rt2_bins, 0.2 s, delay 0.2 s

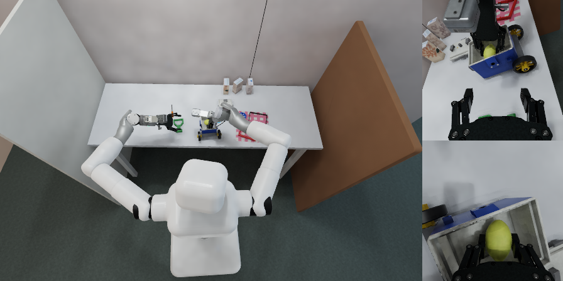R 569 -40 55, 37 29 -89, 93 -21 32, 37. L 518 131 141, 18 -89 -43, -89 3 -45, 70. Camera -180 -25 1245, 46 -2 -89, -3 -100 1

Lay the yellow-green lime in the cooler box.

0 129 128 125 128 128 128 255 128 128 128 128 128 128 7
